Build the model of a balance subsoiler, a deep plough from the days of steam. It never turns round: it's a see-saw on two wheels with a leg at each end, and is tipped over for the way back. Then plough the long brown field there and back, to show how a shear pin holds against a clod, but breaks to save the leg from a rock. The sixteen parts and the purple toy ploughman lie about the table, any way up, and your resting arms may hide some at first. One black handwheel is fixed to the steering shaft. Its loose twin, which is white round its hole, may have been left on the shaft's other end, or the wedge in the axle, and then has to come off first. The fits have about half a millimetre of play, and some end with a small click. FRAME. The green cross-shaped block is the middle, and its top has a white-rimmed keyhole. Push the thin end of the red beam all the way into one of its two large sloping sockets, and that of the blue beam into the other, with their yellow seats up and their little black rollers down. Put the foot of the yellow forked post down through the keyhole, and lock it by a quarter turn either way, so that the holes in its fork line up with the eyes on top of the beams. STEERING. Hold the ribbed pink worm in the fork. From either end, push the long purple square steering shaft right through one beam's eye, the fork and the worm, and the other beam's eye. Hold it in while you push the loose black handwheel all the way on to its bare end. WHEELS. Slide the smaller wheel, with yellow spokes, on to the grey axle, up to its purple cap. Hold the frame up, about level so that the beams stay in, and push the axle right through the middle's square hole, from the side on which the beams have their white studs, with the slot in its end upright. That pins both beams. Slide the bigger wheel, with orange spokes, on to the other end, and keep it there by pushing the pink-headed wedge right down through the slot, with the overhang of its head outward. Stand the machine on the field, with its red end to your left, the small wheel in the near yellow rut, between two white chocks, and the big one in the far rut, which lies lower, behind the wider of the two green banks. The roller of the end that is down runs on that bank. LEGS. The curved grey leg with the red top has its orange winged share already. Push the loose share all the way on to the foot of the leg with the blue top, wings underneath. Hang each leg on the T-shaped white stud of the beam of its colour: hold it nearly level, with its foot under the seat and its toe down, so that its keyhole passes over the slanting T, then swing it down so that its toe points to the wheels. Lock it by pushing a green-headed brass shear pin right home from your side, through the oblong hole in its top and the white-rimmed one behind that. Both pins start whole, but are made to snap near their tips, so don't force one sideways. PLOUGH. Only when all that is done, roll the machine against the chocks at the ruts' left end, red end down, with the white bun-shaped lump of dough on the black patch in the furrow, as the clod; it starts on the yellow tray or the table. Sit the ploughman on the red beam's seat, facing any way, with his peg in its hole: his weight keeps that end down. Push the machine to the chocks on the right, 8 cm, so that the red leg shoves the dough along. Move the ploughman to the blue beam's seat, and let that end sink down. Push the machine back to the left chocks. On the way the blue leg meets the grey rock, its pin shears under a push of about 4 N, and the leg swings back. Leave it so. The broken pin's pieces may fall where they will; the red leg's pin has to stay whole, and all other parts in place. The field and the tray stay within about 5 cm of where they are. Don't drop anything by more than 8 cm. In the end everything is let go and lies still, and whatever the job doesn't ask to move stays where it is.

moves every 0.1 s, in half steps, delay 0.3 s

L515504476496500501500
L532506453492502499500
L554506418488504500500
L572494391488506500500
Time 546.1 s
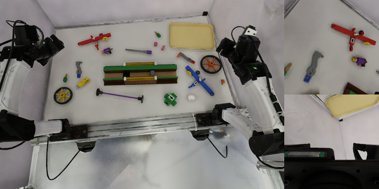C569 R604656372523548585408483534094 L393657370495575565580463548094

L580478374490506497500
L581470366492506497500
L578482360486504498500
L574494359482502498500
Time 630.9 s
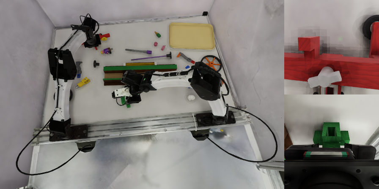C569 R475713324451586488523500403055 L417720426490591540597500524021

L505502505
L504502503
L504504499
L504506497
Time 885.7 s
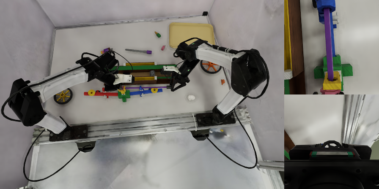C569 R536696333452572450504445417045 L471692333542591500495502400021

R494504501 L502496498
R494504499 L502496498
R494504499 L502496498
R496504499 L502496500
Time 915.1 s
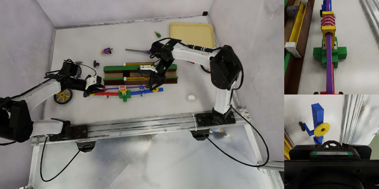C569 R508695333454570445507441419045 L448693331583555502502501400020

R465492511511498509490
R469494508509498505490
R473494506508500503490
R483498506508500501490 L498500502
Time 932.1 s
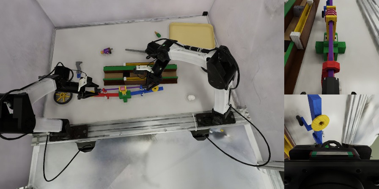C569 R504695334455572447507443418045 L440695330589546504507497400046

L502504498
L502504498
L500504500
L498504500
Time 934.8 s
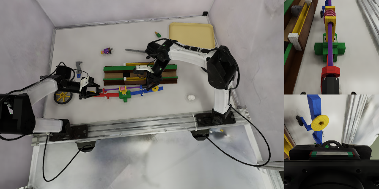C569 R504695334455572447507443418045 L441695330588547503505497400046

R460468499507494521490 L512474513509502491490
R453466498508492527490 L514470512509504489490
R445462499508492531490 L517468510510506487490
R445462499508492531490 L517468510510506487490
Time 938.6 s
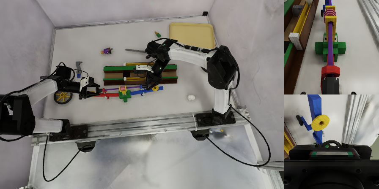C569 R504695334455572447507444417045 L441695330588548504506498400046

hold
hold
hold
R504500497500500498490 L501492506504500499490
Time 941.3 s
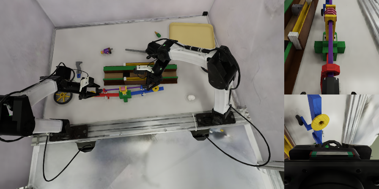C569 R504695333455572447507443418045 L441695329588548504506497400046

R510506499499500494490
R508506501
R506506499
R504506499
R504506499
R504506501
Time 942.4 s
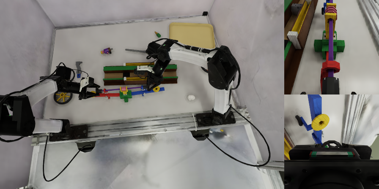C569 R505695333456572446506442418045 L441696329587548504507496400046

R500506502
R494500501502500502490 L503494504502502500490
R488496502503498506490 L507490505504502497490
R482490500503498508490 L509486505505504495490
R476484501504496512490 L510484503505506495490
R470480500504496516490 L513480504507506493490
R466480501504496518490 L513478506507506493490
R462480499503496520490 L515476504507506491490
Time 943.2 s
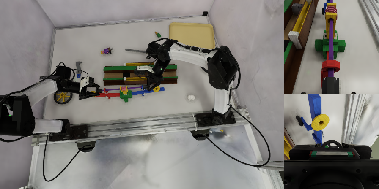C569 R505695333456573447506443418045 L441695330587549504507497400046

R458476500503496522490 L515474504507506489490
R456476500503496524490 L517472506509506489490
R451474498501496526490 L517472508510508487490
R445470499502496530490 L519468508510508487490
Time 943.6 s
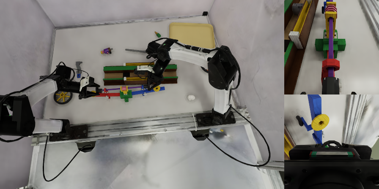C569 R506695334457574447506444417045 L441695330587549504506498400046

R437466498505494534490 L521466507510508485490
R432464501505494538490 L525464505510510483490
R432464501505494538490 L523464505510510481490
R426458502506492542490 L525462505509510479490
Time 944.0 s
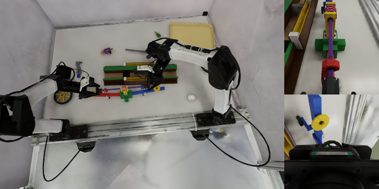C569 R506695334458574448506444417045 L441695330587549504506499400046

R417454501508492545490 L527458502509510479490
R411450502509492549490 L531456502509512477490
R411450502507492550490 L531456502509512477490
R409444502507490552490 L528452500509512475490
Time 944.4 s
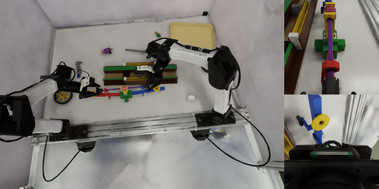C569 R506695334458574448506445417045 L441695330587550504505499400046

R405440501505490556490 L530452500506512473490
R401436501506490558490 L532450498506512471490
R409444502505490554490 L528454496504510473490
R414450503505492552490 L526458495502510473490
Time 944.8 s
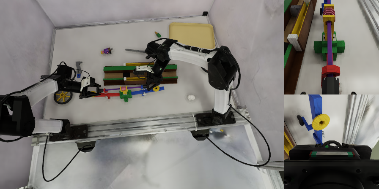C569 R505695334457575449506446416045 L442695330587549503504500400046

R420456505502494548490 L523462493501508476490
R424460506502494546490 L521466491499506476490
R428464506502496544490 L519468491497506478490
R428464506502496544490 L519468491497506478490
R428464506502496544490 L519468491497506478490
R434468505501496540490 L517474490497504480490
R442472506501496536490 L513478488495504480490
R448478505500498532490 L510484487494502483490
R456482504500498528490 L508490485492502485490
R462484505499498524490 L508496483490502487490
R462484505499498524490 L508496483490502487490
R466486505499500522490 L506494485490502487490
R472490504496500519490 L505494489492500489490
R476492503496502517490 L503492492493500491490
R482494502496502513490 L501492494495498493490
R488498502495502509490 L499492496495498493490
R488498502495502509490 L499492496495498493490
R488498502495502509490 L499492496495498493490
R488496502495502509490 L501492496495498493490
R488496502493502509490 L501492496495498493490
R488498502495502509490 L501492496495498493490
R486498500495502509490 L501492496495498493490
R486498498495500509490 L501492496495498493490
R486496500497500508490 L503492494495500495490
R488496504499500508490 L505494493497500494490
R488494504501500508490 L505494493497502494490
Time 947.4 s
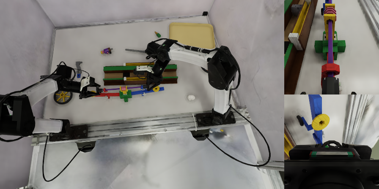C569 R505695333457574448506445417045 L442695330587549504505499400046

R489494506503500508490 L505494493499502494490
R489494506503500508490 L505494493
R491494505503500506490 L505494493
R493494505 L505494495
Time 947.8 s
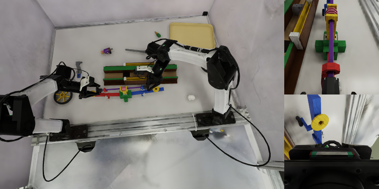C569 R505696333456572447506443418045 L441695330587549504506498400046

R491494505503500506490 L503494496
R493494505 L503494496
R493494505 L503494496
R493494505 L504496497
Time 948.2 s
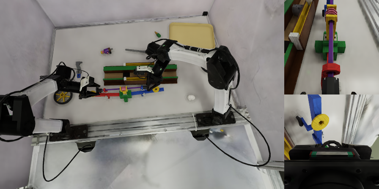C569 R505696333456572446506443418045 L441695330587548504506497400046

R493494505 L504496497
R492494503 L502498498
R492494503
R494494503
R496496503
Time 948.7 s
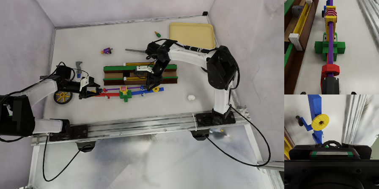C569 R505696333456572447506443418045 L442695330588548504506498400046

R496496503
R496496503
R496496501
R492498499503498504517 L502494502504502497517
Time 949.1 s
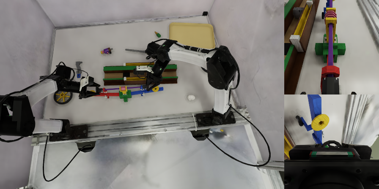C569 R504696333455572447507444418045 L442694330588547505506499400046

R487502496503496506517 L507486505509504495517
R494502499503498504517 L502494502504502497515
R513504492497500494500 L496508503499498506500
R524486497495498495500 L485504510501498508500
R529466504496494499500 L478496517505500505500
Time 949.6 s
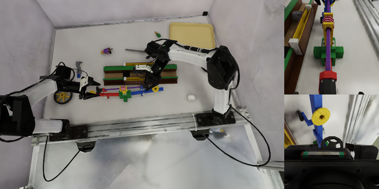C569 R502695335452571449509446416061 L442693329590544503505498400061

R556450523508498513488 L458488518503498510500
R578436538520504526488 L440482520502498512500
R611460530538510543473 L426474518470480514492
R621482514554512557481 L420470509435466513492
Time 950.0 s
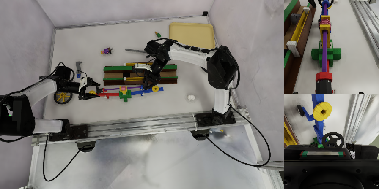C569 R501693337449570450510447416060 L442692329591542502504498400062

R616528491567510564466 L421490498405452511484
R601554484575508565477 L424514492386446511484
R575570484572508553475 L427538484372442509484
R559570488566510542489 L427548484366442508484
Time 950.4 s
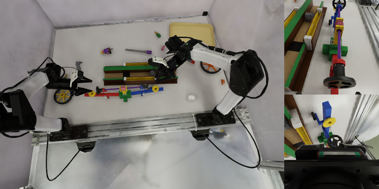C569 R518689341431564466509461408029 L432686333590542509516488402053

R516556496550504526500 L427554480366440506484
R488548500534498516500 L428562475365442504484
R481528509521498505500 L439572468377448504484
R493524505510500499500 L449580464387456503487
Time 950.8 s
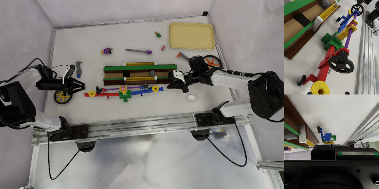C569 R532701336415552488507488401000 L422688333589543511538439431030

R506520501503504494500 L475580467418474505490
R510524497501504490500 L497582474443488510493
R511526492496504488500 L502564482467500512500
R513528492496504488500 L496548488482504517500
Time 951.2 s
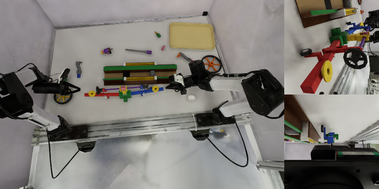C569 R529702337411546492509501400000 L415695331589543512545412484007

R513530490496504486500 L491536493488506516500
R513530490496504486500 L489532491490506515500
R513528492496504488500 L490528489490508513500
R509522493497502490500 L490528487490508513500
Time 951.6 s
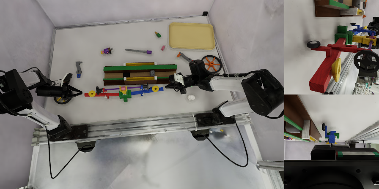C569 R529702338411545493509502400000 L416700329589543511544410500000

R505514493497500492500 L492524487492510513500
R503508496 L492520489493508511500
R499504496 L495514493495506509500
L496508497497504506500
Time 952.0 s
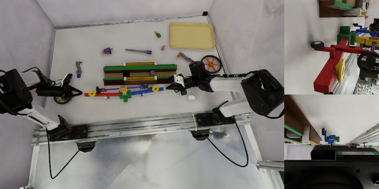C569 R531705337413548494507500400000 L415702329589545510545411502000

R496496503 L496502499
R496494503
R498496502 L499496504
R499494504 L499496504
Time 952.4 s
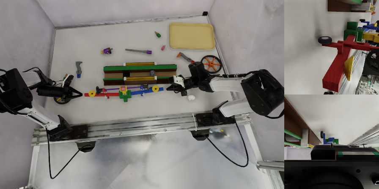C569 R531706336414550493507498400000 L415704328587549506549413503000

R499494504 L499496504
R497494504 L501496504
R497494504 L501496504
R497494504 L500496502
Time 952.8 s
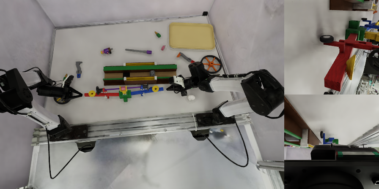C569 R531706336414550493507499400000 L414704328586550505550414503000

R498496502
hold
hold
hold
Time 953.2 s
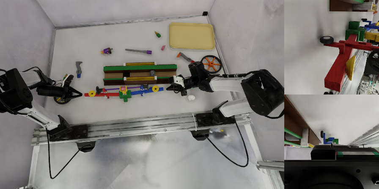C569 R531706336414550493507499400000 L414704328586550505550414503000

hold
R492494503503498504500 L504496499
R487490506 L506496501502498498500
R481486509505498505500 L508496503504498499500
R475484509507498507500 L510494503
R476486505505498505500 L510496503
R478492503 L512498502506500501500
R480494503 L515500504506500501500
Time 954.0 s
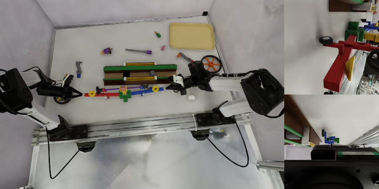C569 R530705337413549494508501400000 L415704328586550506550413503000

R478494499501498504500 L518500502506500499500
R477492495501498506500 L520500499
R477490497501496506500 L520500497
R477484497503496508500 L522498495503498496500
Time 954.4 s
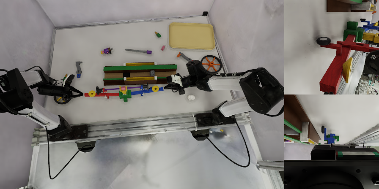C569 R527704337412548492510503401000 L416704328587550505550413503000

R471482496503494510500 L527496492501500492500
R467476494506492511500 L531494488497500490500
R465474493506490513500 L534492481494500487500
R471480492505492509500 L534494483494502487500
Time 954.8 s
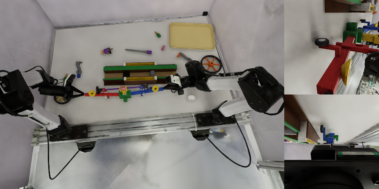C569 R526704337412547492511502401000 L417703329586550506550414503000

R475486491505494507500 L534496483494502487500
R481492490505496505500 L534500483494502487500
R485498490503498504500 L534502483494502487500
R487500492 L526502486497502490500
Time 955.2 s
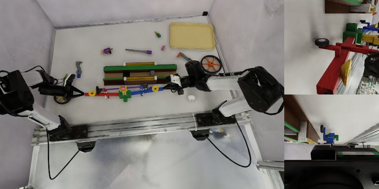C569 R526704337412547492510502401000 L417703329586550506550414503000

R491502495504500501500 L521502491499502492500
R494502497 L513502494501502496500
R497504496506502499500 L506504499502502498500
R497504496 L506504499
R503506496504502499500 L498504500504502499500
R511506494502502498500 L492504501
R517506494 L486504502504502501500
R519508491500500498500 L484504500
R523512493497502496500 L484504498
R527516492495504495500 L487504494502500502500
R529518492493504493500 L489506491500502500500
R529518490493504493500 L490506489498502500500
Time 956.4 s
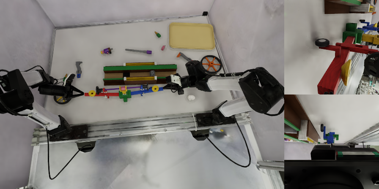C569 R526703337412547492510503401000 L416703329587550506550413502000

R523516489495502495500 L492506489
R518514487 L493506493
R514512486 L493506495
R514510486 L493506495
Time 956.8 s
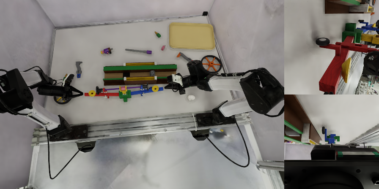C569 R528704338413548494508502400000 L416703329587549506549413503000

R512510486 L493506495
R513510488 L493506495
R511508490 L496506497
R507506495 L498504498
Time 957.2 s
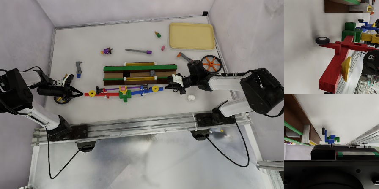C569 R529704338413549493508501400000 L415703328587548506548413503000

R504502497
hold
hold
hold
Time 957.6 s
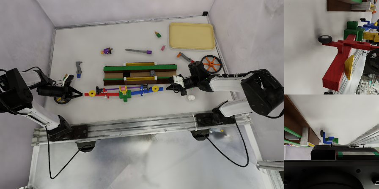C569 R530705336413550493508500400000 L415704328587550506549413502000

hold
R500480512502504500500
R499460524504506499500
R507458521487518490514
R513462518471530480509
R532490510446552461521
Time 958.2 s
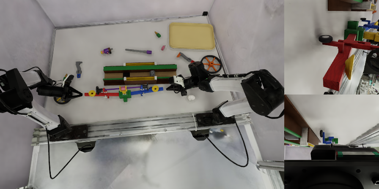C569 R531705336413550493508500400000 L415704328587550505550413502000

R553518505424572444511
R573534500414590433524
R586538493412600427515
R600534481417610424525
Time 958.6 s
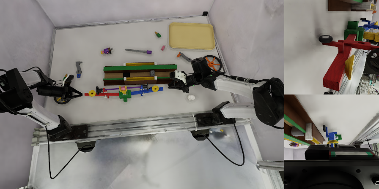C569 R533699338416555498495489401016 L415704328587550505550413502000

R613526473425614421515
R627516469437618420524
R637508466445620419515
R636514458455608423511
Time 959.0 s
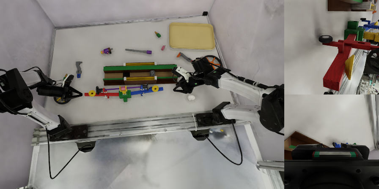C569 R544702336437577503449462423045 L415704328587550505550413502000

R629520452464596428500
R594532463477566447500
R560540480487542463500
R533534494495522476500
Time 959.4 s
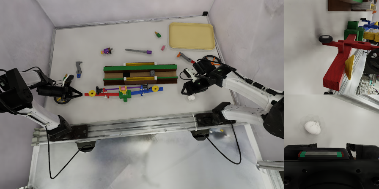C569 R563704328471596503407473474065 L415704328587550505550413502000

R522524499500512482500
R513510506504508487500
R509506509505506489500
R509506507505504489500
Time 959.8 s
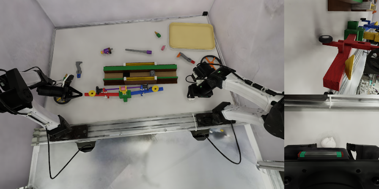C569 R569708324482598499402482490065 L415704328587550505550413502000

R509506507505504489500
R509504507505502491500
R507504505503502494500
R506502503
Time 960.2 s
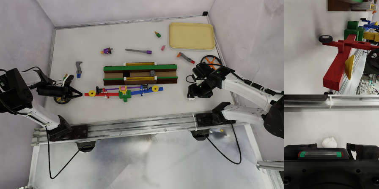C569 R569708325484599500402484491065 L415704328587550505550413502000

hold
hold
hold
hold
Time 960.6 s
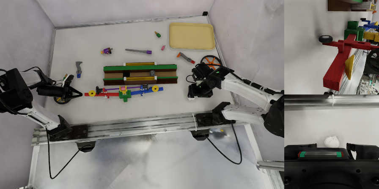C569 R570708326487599502401487492065 L415704328587550505550413502000

R496510497498500502500
R491520495497500504500
R492530497
R490530501499500504500
R486528504
R485526506
